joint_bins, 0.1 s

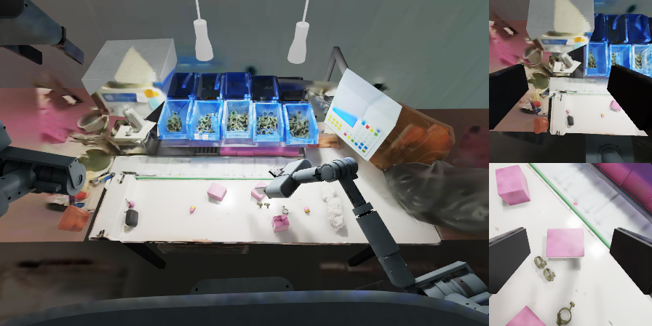R joints 123 -81 -112 -81 35 71 -28, 522 -104 97, 39 44 -81, 74 -67 0, 88. L joints -151 -88 103 -112 -8 132 -17, 601 408 558, 57 1 -82, -1 -100 -1, 88. Base. Head -2 54. Camera 78 -3 853, 58 -2 -82, -3 -100 0

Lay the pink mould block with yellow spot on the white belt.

128 127 127 131 128 124 127 255 128 128 128 128 128 128 128 254 128 128 128 128 128
